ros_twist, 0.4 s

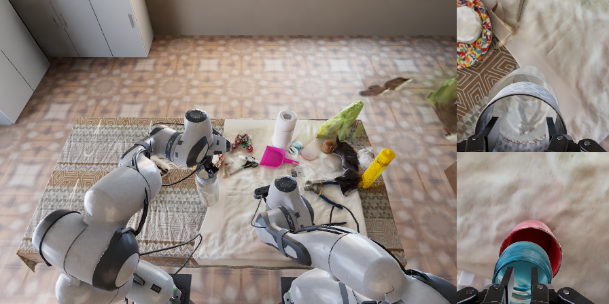R 251 -156 152, 0 1 -100, 30 -95 -1, 21. L 423 115 271, 1 -1 -100, -70 -71 0, 52. Camera -153 -9 1253, 57 3 -82, 3 -100 -2

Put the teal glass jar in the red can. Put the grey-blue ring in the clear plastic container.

right_twist: {linear: {x: 0.000, y: -0.001, z: -0.001}, angular: {x: 0.00, y: -0.01, z: 0.00}}
right_gripper: {position: 0.053}
left_twist: {linear: {x: 0.000, y: 0.000, z: 0.000}, angular: {x: 0.01, y: 0.00, z: 0.00}}
left_gripper: {position: 0.088}
